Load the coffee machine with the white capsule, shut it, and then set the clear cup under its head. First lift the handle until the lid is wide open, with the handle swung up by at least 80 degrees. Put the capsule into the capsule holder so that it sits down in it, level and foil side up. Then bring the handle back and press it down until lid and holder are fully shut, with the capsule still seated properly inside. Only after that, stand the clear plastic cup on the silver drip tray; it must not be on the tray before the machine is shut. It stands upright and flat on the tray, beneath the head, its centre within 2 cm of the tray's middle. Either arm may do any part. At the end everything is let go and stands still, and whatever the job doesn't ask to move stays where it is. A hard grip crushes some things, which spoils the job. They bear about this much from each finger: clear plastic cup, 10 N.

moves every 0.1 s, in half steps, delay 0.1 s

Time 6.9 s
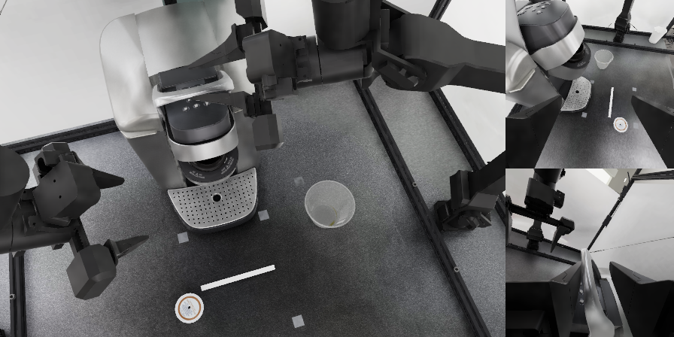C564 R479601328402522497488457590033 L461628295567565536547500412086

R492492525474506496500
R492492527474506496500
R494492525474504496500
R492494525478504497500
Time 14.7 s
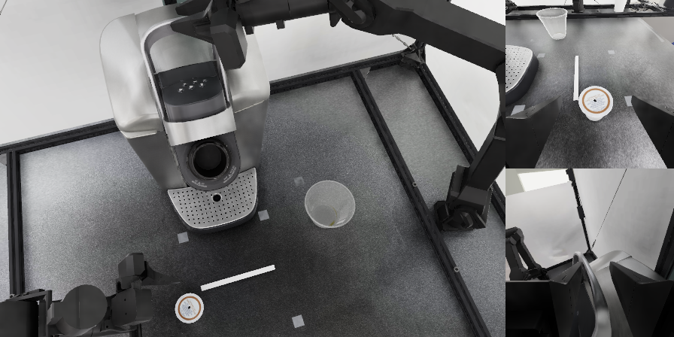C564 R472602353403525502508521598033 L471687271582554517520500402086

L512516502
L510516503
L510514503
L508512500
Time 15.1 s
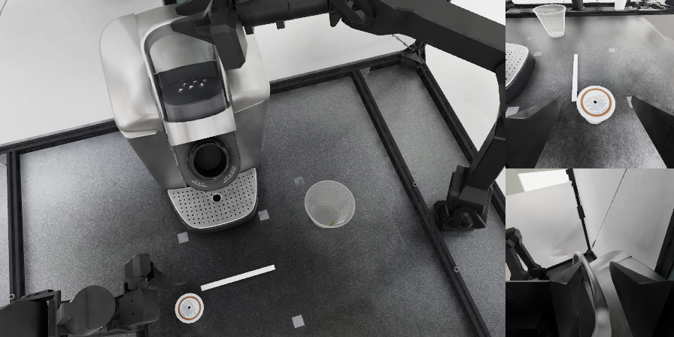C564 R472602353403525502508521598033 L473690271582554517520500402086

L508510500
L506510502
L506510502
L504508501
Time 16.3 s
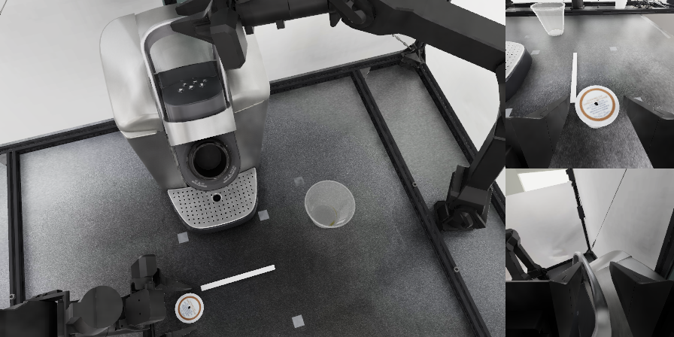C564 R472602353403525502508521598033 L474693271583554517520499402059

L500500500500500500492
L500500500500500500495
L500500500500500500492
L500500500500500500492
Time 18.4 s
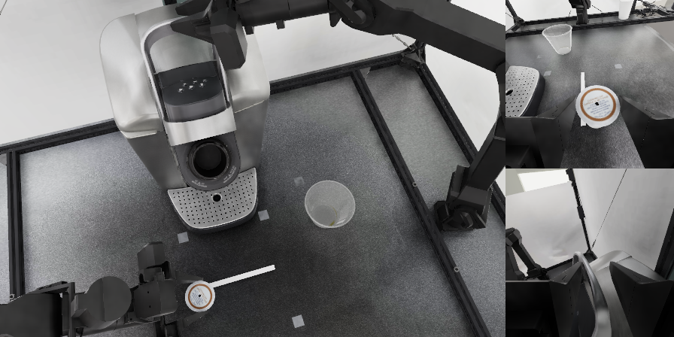C564 R472602353403525502508521598033 L483677278582551526524511403049

L548390556530490503500
L539380556532488504500
L529372555532486506500
L515370553530486505500
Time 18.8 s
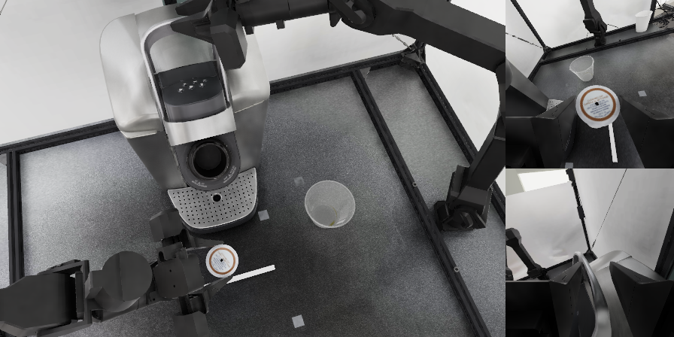C564 R472602353403525502508521598033 L492654289579545542529532410049

L504374547527486506500
L496382541525486508500
L488392534523488507500
L484414526519490506500
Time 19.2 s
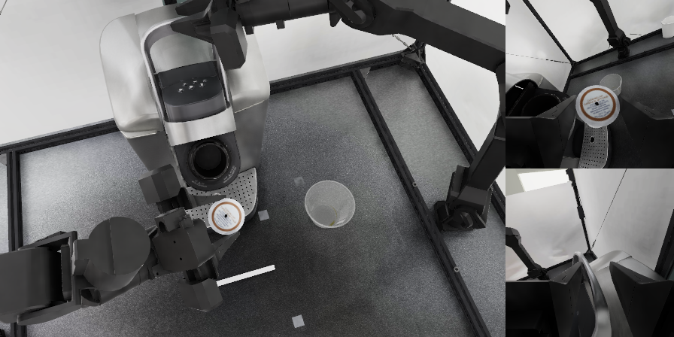C564 R472602353403525502508521598033 L492630298573540556535549420049

L485438521513492504500
L490462512508494502500
L496486505
hold
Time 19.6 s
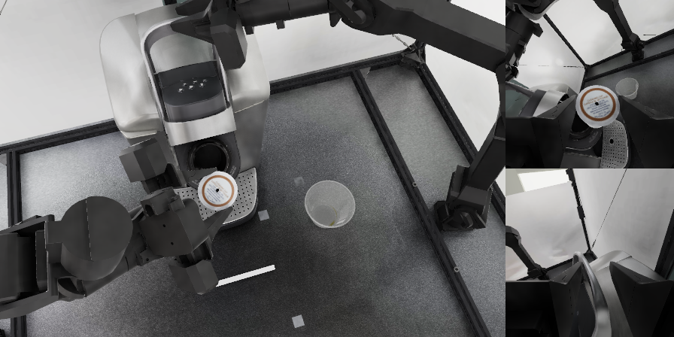C564 R472602353403525502508521598033 L490620300570537561537555425049

hold
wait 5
L498498508500498500500
L494500519501494498500
L492496525501494496500
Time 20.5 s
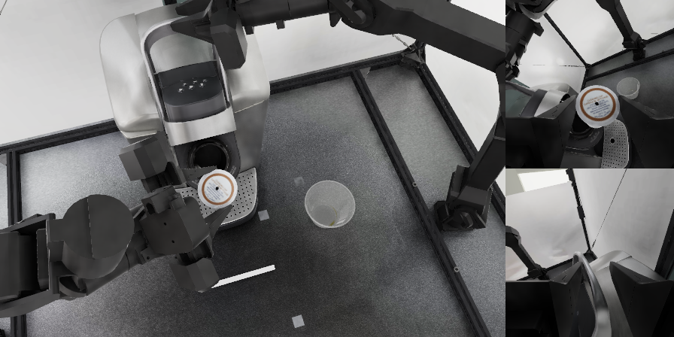C564 R472602353403525502508521598033 L490621302569537562538555426049

L494498525502494494500
L492496525502492494500
L492496525501492496500
L494502521
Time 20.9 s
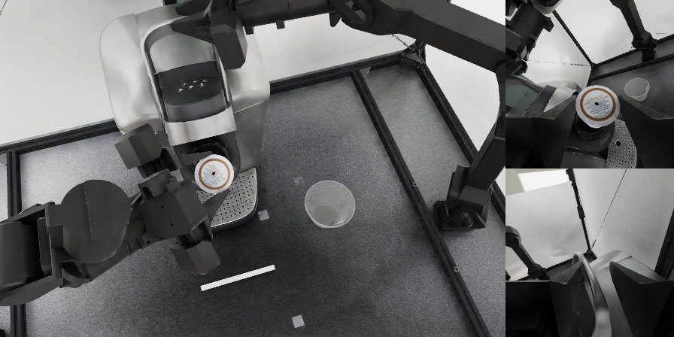C564 R472602353403525502508521598033 L489620307567534566543555428049

L497508518501498498500
L498514514501498498500
L497514511501496496500
L497514510
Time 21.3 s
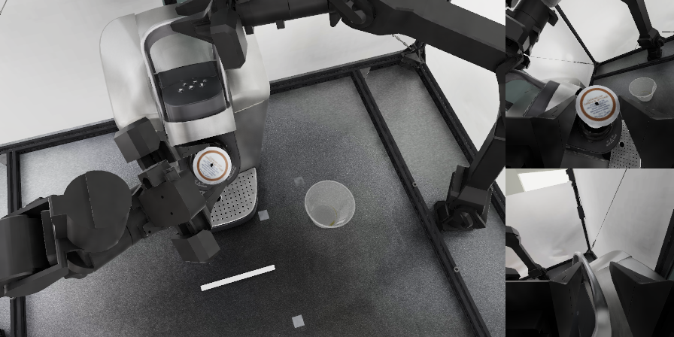C564 R472602353403525502508521598033 L488623310566533568545555429049

L498508508
L498504508
L498508506501498498500
L498510508
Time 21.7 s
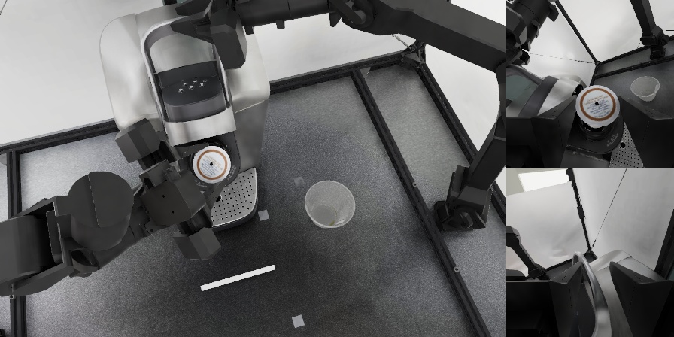C564 R472602353403525502508521598033 L488625312565532568546554430049

L498508506
L498506506
L499504504501498498500
L499504504
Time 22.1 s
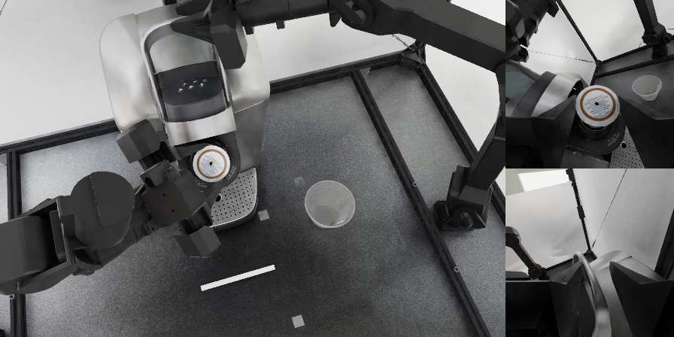C564 R472602353403525502508521598033 L487626313565532569547554430049

L499506504
L499506504
L498506506500498500500
L498506506
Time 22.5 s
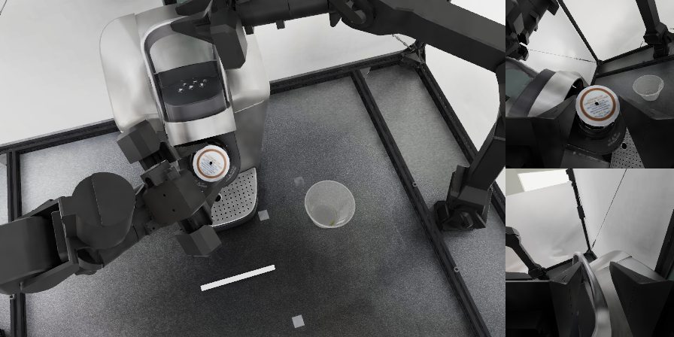C564 R472602353403525502508521598033 L487627314565531570548554431049

L498508506501498498500
L499506504
L499506502
L499504504
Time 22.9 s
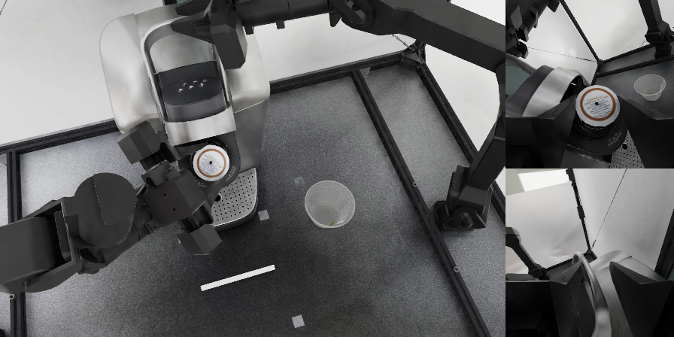C564 R472602353403525502508521598033 L487629314565531570549554431049

L499506504
L499504504
hold
hold
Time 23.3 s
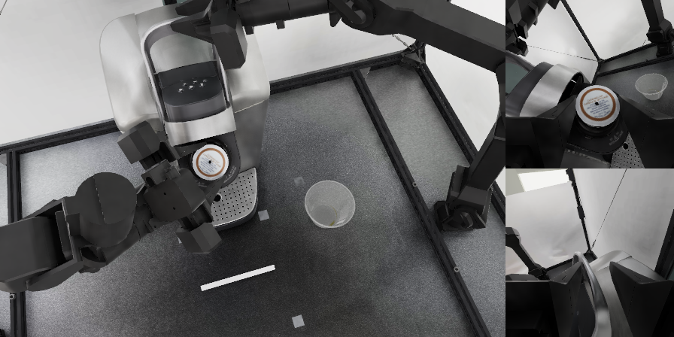C564 R472602353403525502508521598033 L486629315564531570549554432049

hold
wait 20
L500498500500498500514
L500500500500498500509
hold
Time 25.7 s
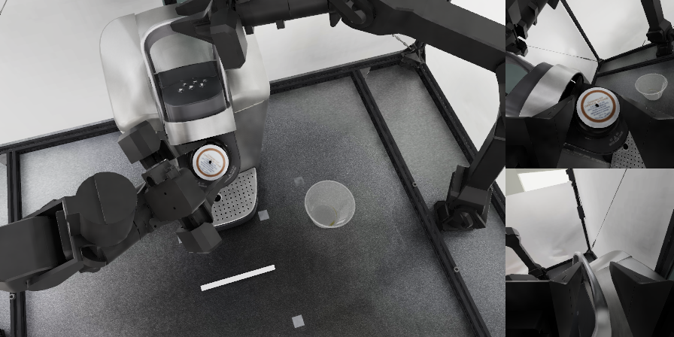C564 R472602353403525502507521598033 L487630314564531570548554431061

L499498504
hold
hold
hold
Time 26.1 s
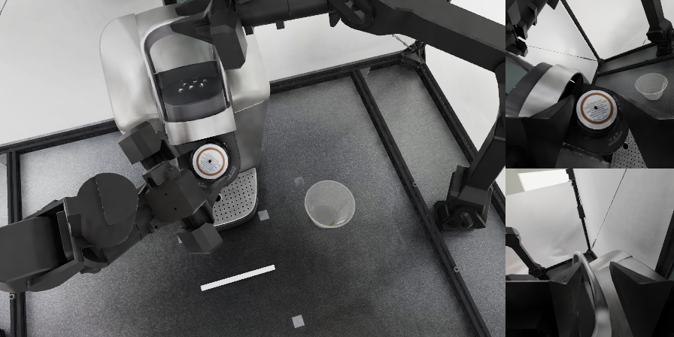C564 R472602353403525502508521598033 L487629315564531571549554432056

hold
L495492490500504500500
L491486483500508500500
L488484478500508500500
L487486479500506500500
L487486479499506502500
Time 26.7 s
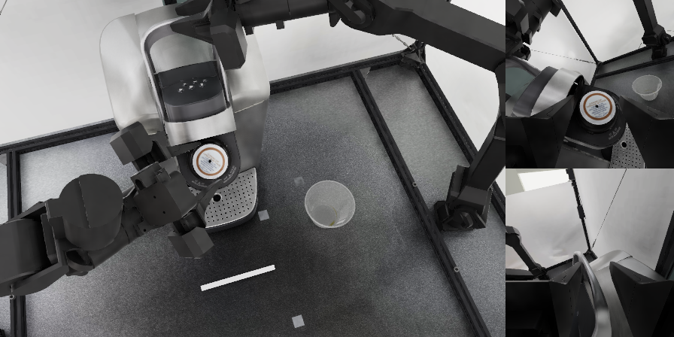C564 R472602353403525502508521598033 L484626312567530568547554430056

L489484480500508500500
L490482478500508500500
L490482478500506500500
L489484482499504502500
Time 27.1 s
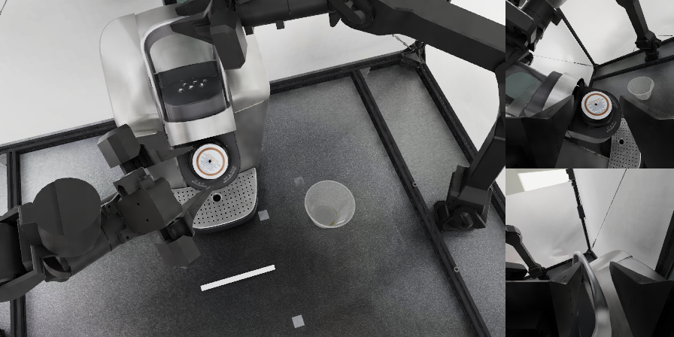C564 R472602353403525502508521598033 L482623307570530565544553428056

L489484482500506500500
L489482482500506500500
L489482482500506500500
L489482480500506500500
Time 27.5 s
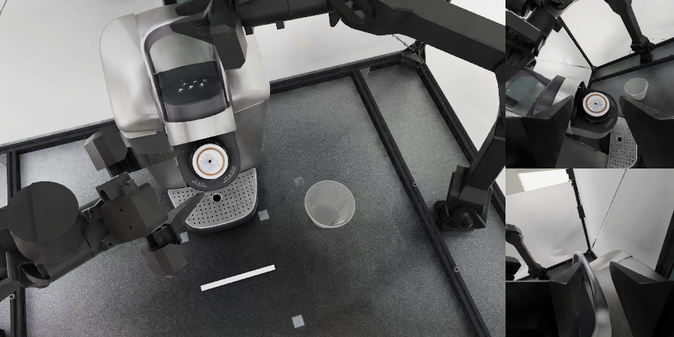C564 R472602353403525502508521598033 L480619304572530562541553426056

L487482479500506500500
L489484482
L495492490
L499498496
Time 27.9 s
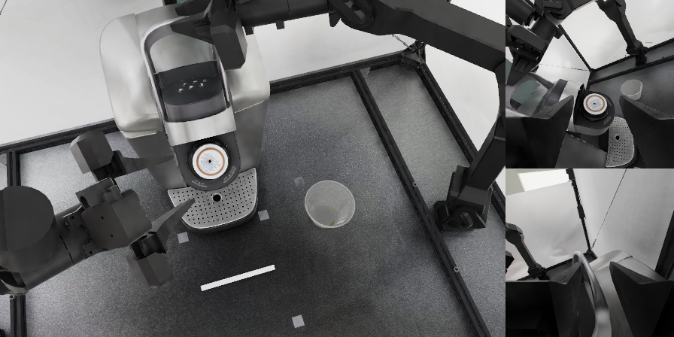C564 R472602353403525502508521598033 L479615301574530560539553425056

hold
hold
R503496489508496500500
R506492479515494500500
R508488473517494499500
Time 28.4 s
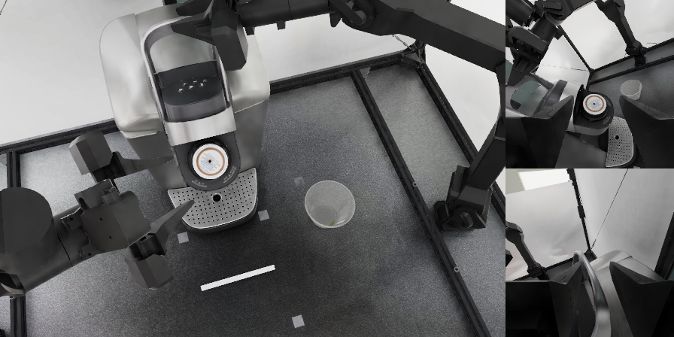C564 R473601351403524501506516599033 L478615301574530560539553425056

R508488473517494499500
R508490473519494500500
R508492473518494501500
R509494471516494501500
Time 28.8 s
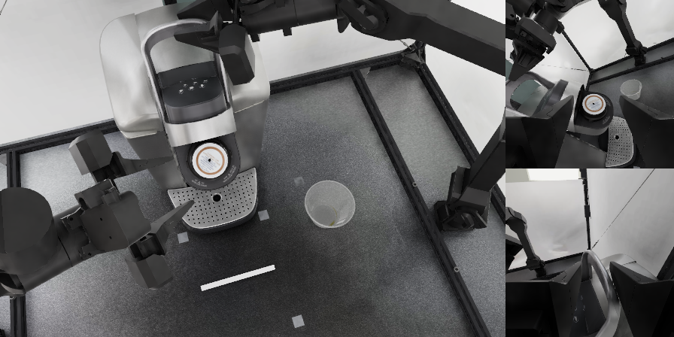C564 R474599346403525501502504600033 L478615301574530560539553425056

R509496471518494501500
R509496471518494501500
R507500471517494499500
R509500471516492501500
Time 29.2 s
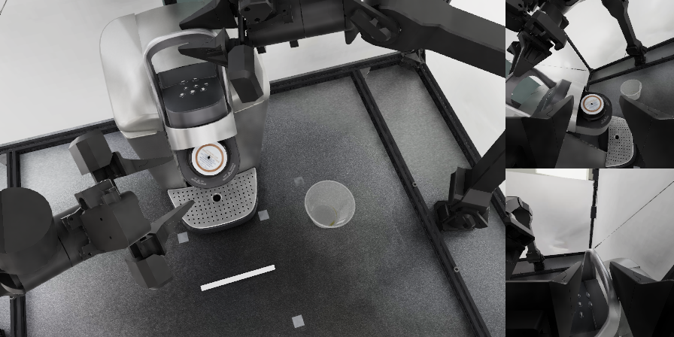C564 R476598340403524500497492600033 L478615301574530560539553425056

R509500471516492501500
R509502471520494502500
R509502471522494503500
R507506471522494503500
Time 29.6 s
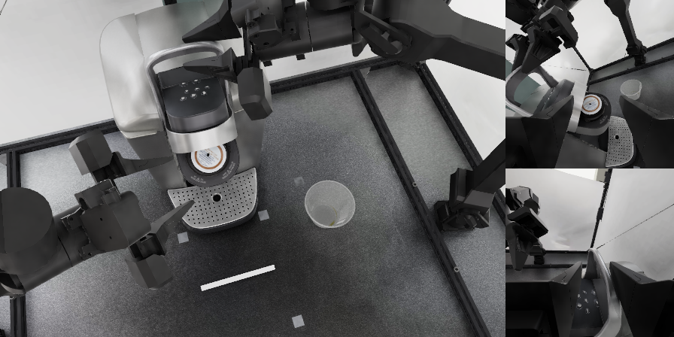C564 R478599334403524498493478597033 L478615301574530560539553425056

R508506473524494503500
R508508473527494502500
R508508475527494502500
R506510473526494504500
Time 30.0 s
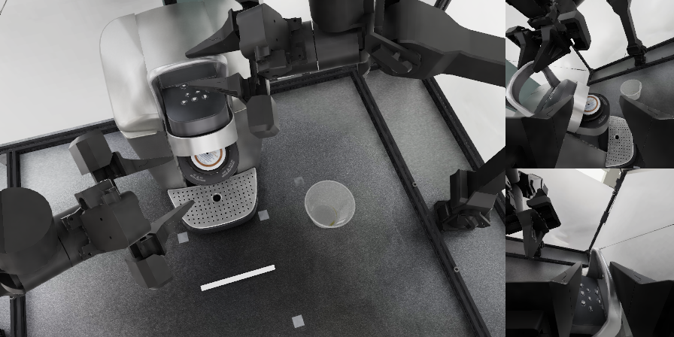C564 R479600329403523497488461591033 L478615301574530560539553425056

R508510473527494506500
R508512475527494506500
R508514475526494504500
R507514477526494504500
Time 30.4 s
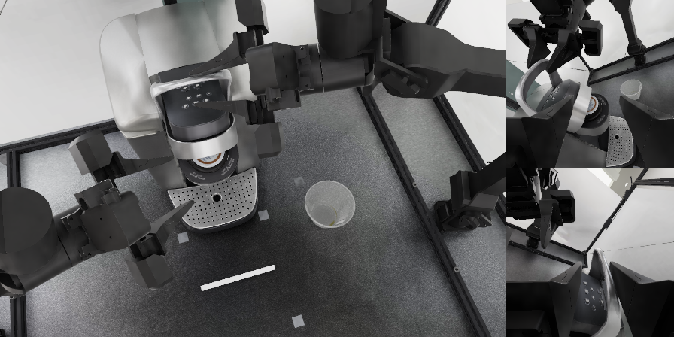C564 R481603323402520497486445582033 L478615301574530560539553425056

R507516477525494506500
R505516478527494506500
R506518479527494506500
R506520479527494506500
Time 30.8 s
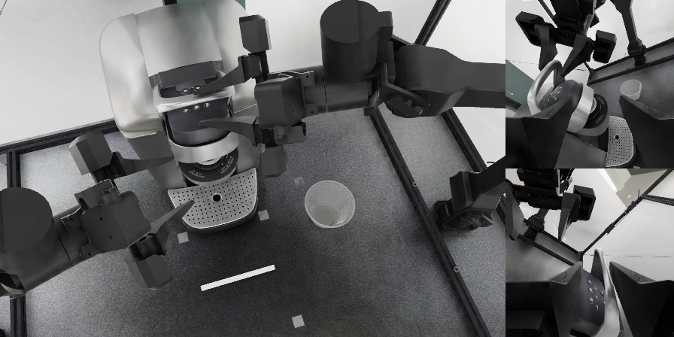C564 R482606319402517496485430570033 L478615301574530560539553425056

R504522480527494508500
R504522480527494508500
R505522483525494508500
R505522485525496506500
